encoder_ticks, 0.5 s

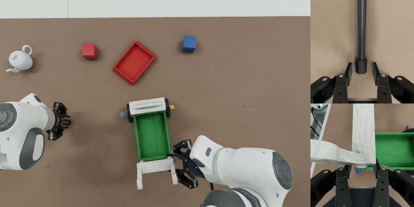R joints 1 -22 31 -143 57 126 -99, 343 -49 172, -8 58 -81, 99 12 -1, 46. L joints 36 -1 -45 -139 -2 140 -86, 484 362 26, 0 -2 -100, 99 -14 0, 42. Camera 454 0 873, 12 0 -99, -1 -100 0
2061,1797,2400,420,2698,3484,920,46,2456,2041,1533,467,2022,3644,1071,42

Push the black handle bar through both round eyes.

2062,1792,2408,409,2702,3499,916,6,2458,2054,1533,463,2026,3656,1069,1
